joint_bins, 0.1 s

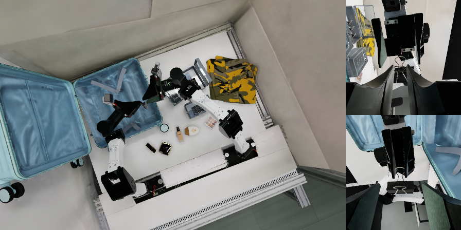R joints 26 135 115 11 -58 87, 459 95 252, 10 99 -9, -9 -8 -99, 74. L joints 0 112 66 55 62 -97, 455 146 249, 47 -88 7, -3 6 100, 21. Camera 278 28 1061, 7 -3 -100, -36 -93 0

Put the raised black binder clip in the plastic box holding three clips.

128 128 128 128 128 128 198 128 128 128 128 128 128 12
